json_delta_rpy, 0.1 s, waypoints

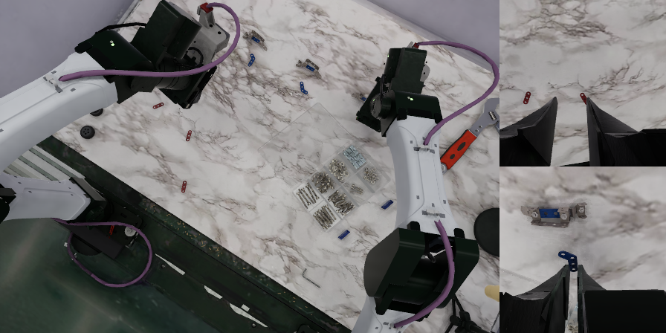R 504 -112 41, 44 3 -90, 0 -100 -3, 8. L 324 241 123, 45 -9 -89, -20 -98 0, 29. Camera 149 -12 770, 15 10 -98, 52 -85 -1

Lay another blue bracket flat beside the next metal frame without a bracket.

{"right": {"position": {"x": 1.7, "y": 4.3, "z": -19.4}, "rotation": {"roll": -1.6, "pitch": -0.6, "yaw": 0.8}, "grip": 0.00}, "left": {"position": {"x": -0.6, "y": 0.2, "z": -0.7}, "rotation": {"roll": -0.1, "pitch": 0.0, "yaw": 0.0}}}
